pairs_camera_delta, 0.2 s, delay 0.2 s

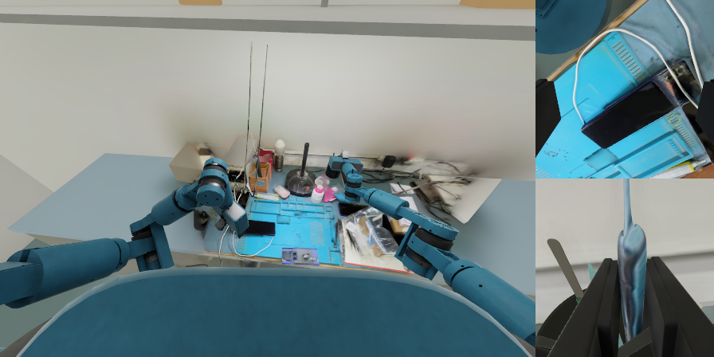R 401 -112 1001, 18 -38 91, 98 13 -14, 12. L -123 177 661, 1 68 74, -72 -51 47, 72. Base. Head 0 48. Camera 782, -1 -68 -74

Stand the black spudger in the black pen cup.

R: position x=-4 y=+1 z=+1 rotation rx=+0.0 ry=-0.4 rz=-0.4 grip=+17 | L: position x=+0 y=+0 z=+0 rotation rx=+0.0 ry=+0.0 rz=-0.1 grip=-1 | base forward=+0 left=+0 turn_left=+0.0 | head pan=+0.0 tilt=-0.1
